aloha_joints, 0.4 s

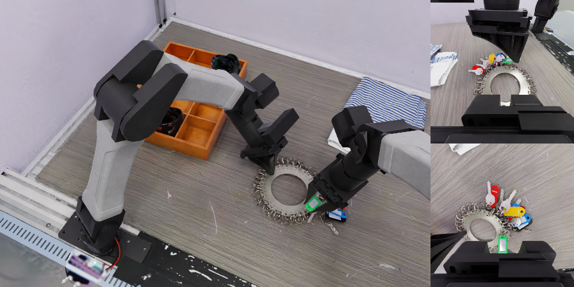R joints 34 101 71 -54 -6 62, 235 -81 61, 4 15 -99, -46 -87 -15, 18. L joints -27 116 76 -36 51 72, 305 29 20, -23 -75 -62, -96 27 2, 0. Camera -126 -3 719, 53 22 -82, 40 -92 1
[-0.477, 2.030, 1.319, -0.625, 0.883, 1.250, 0.00, 0.587, 1.756, 1.244, -0.938, -0.106, 1.078, 0.25]

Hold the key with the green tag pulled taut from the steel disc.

[-0.469, 2.042, 1.298, -0.618, 0.817, 1.249, 0.00, 0.622, 1.817, 1.314, -0.906, -0.116, 1.116, 0.00]
